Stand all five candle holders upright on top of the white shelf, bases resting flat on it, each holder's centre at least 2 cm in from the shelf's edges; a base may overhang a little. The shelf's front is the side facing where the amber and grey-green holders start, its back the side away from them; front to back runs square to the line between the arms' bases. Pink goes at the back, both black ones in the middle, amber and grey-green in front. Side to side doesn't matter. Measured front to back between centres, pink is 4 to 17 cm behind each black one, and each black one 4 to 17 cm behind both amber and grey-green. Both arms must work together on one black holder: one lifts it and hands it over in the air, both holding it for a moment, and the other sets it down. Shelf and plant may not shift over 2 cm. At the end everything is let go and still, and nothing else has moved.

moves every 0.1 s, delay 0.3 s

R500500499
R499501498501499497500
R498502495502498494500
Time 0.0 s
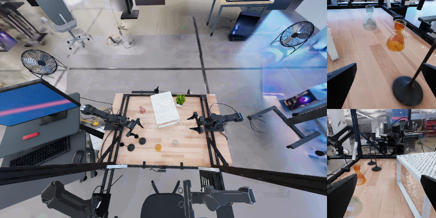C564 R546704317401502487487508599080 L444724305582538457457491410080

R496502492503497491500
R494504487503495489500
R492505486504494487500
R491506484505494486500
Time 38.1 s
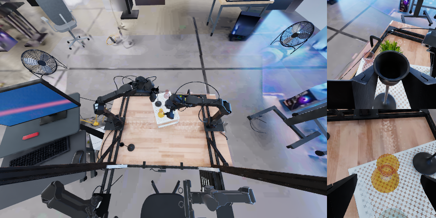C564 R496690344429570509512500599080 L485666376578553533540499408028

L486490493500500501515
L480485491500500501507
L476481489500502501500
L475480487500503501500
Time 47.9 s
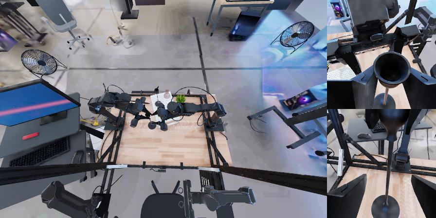C564 R474659311408539490489499599053 L476643309583553482479500402025

R495499499500500500488
R495499499500500500489
R494500499500500500493
R495500499
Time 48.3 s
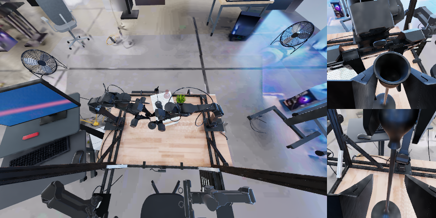C564 R471659310408539490489499599037 L476643309583553482479500402025

R496500500
R498500501500500500472
R499500500500500500472
R499499500500500500485
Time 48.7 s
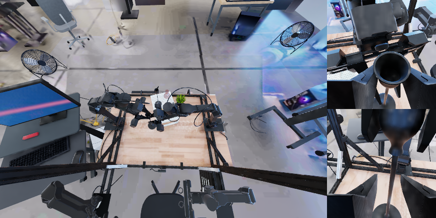C564 R469659310408539490488499599029 L476643309583553482479500402025

hold
hold
R499499500
R499500500
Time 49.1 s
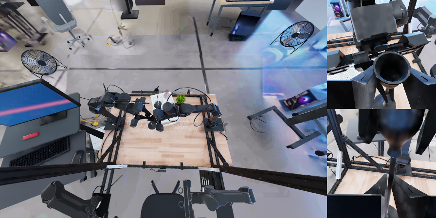C564 R468659310408539490489499599005 L476643309583553482479500402025

hold
hold
hold
hold
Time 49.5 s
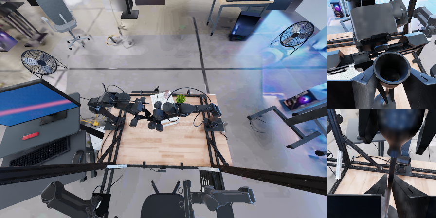C564 R468659310408539490489499599005 L476643309583553482479500402025

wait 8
L501499500500500500540
L500499500500500501540
L494495502499500500540
L486492503500500500530
L475481505500501499515
L466473508499502498507
L462469511499503495500
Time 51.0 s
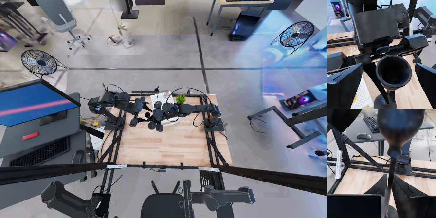C564 R468659310409539490489499599005 L475642310583553482479500402068

L462468511499504494500
L477481506499502497500
L491493501
hold
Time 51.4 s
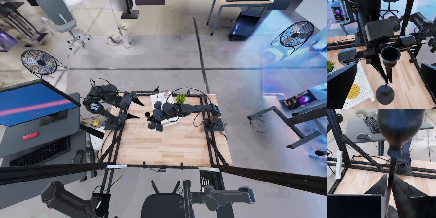C564 R468659310409539490489499599005 L463631314585549479477499403079

hold
hold
hold
hold
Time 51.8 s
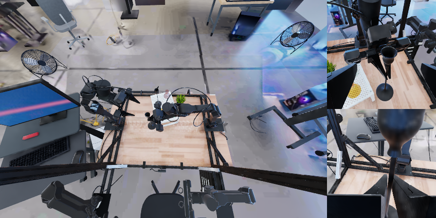C564 R468659310409539490489499599005 L459627315585547478475499403079

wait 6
R505497506500501500496
R509495512500502500496
R515492521500504500496
R518490527500505500496
R519490529500506500496
R519491529500506500496
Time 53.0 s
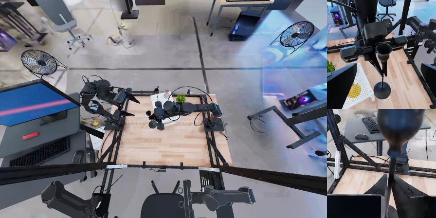C564 R470658313408539492491499600005 L458627315585547478475499403079

R519492529500506500496
R519493529500506500496
R519494530500507500496
R519496530500507500496
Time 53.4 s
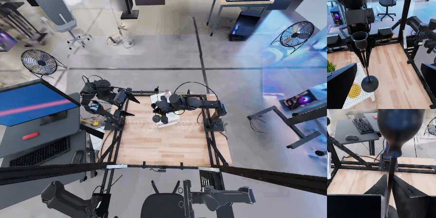C564 R478653325408539499499499600005 L458627315585547478475499403079

R519497530500507500496
R518498531500507500496
R518501532500507500496
R517502531500507500496
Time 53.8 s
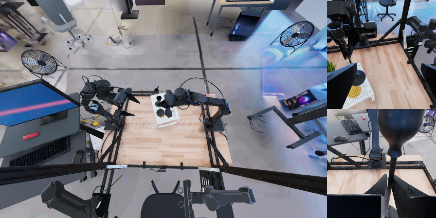C564 R486651336408539508508499600005 L458627315585547478475499403079

R517505531500507500496
R516507531500508500496
R515512529500508500496
R514514529500508500496
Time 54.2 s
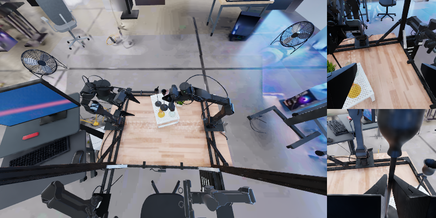C564 R494651349409539517519500598005 L458627315585547478475499403079

R513518528500508500496
R512521526500508500496
R510525523500507500496
R508528519500506500496
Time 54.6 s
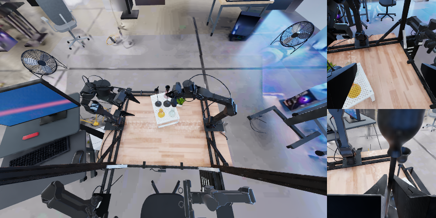C564 R500656361412539527529500596005 L458627315585547478475499403079

R505531515500504500496
R504533512500503500496
R502528507
R501525503
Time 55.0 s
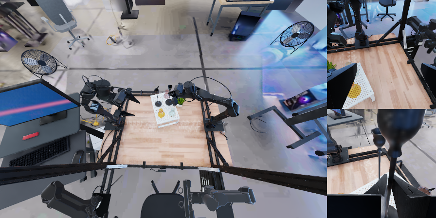C564 R504666369415539535538499593005 L458627315585547478475499403079

R500518501
R500514500
R500511500
R500509500
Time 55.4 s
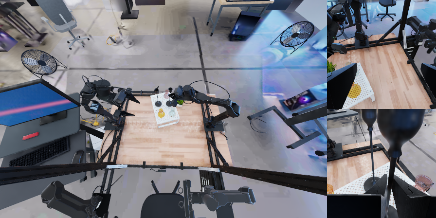C564 R506677372416539537540499592005 L458627315585547478475499403079

R500506500
R500506499
R500503499
R500503500
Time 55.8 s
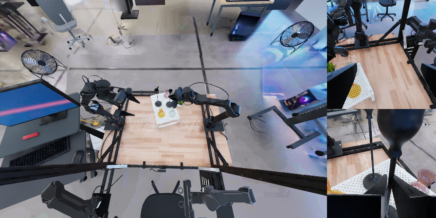C564 R506681372416539537540499592005 L458627315585547478475499403079

R500501500500501500540
R500500500500501500540
R506496497500500500540
R512491495500500500540
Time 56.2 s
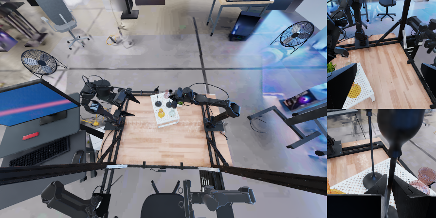C564 R506682372415538537540499592009 L458627315585547478475499403079

R523481490500500499535
R531474487500500499521
R535469485500500499507
R534468485
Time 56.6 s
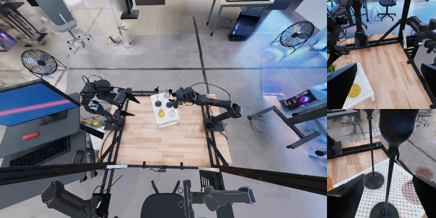C564 R509680370416538538540499591066 L458627315585547478475499403079

R520480491
R506494497
hold
hold
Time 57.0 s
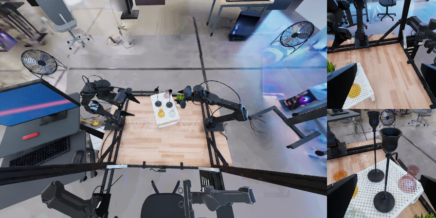C564 R521668364416539537540499592080 L458627315585547478475499403079

hold
hold
hold
hold
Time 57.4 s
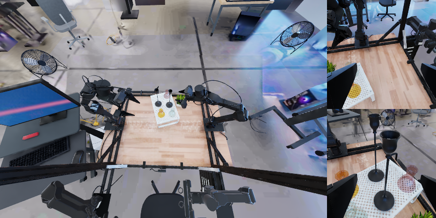C564 R522667364416539537540499592080 L458627315585547478475499403079

hold
hold
hold
hold
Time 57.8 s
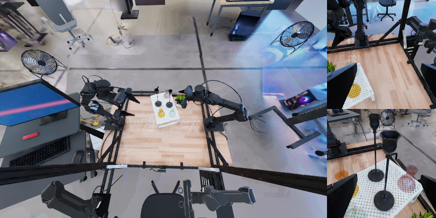C564 R522667364416539537540499592080 L458627315585547478475499403079

hold
hold
hold
hold
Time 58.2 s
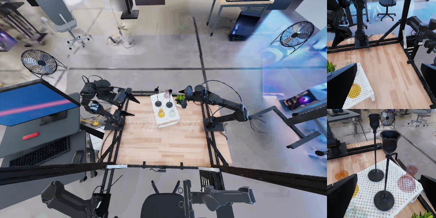C564 R522667364416539537540499592080 L458627315585547478475499403079

hold
hold
hold
hold
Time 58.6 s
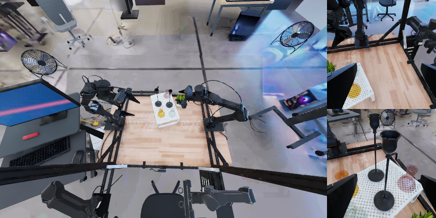C564 R522667364416539537540499592080 L458627315585547478475499403079

done
